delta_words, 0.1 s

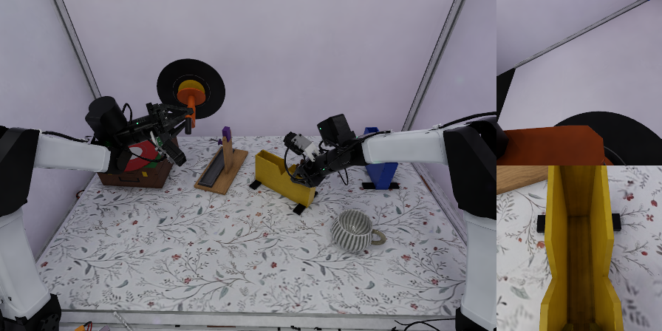R 134 562 603, -52 74 42, 63 0 78, 39. L -156 356 614, 93 -13 34, -5 88 46, 20. Camera 654, -1 65 76, 100 2 0

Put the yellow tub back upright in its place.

R right 2 down 2 near 1 cw 1 tipright 1 open 29 L right 0 tipaway 0 close 20
